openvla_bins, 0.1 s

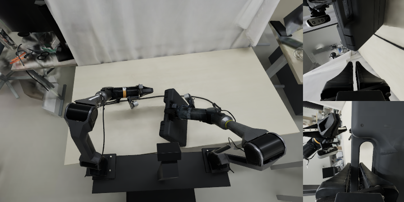R 85 54 828, -84 -5 54, 47 45 76, 15. L -5 -55 873, 96 -9 27, -24 25 94, 6. Camera 956, -1 -45 -89

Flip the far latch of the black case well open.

128 128 128 128 128 128 0 129 130 129 127 129 130 15
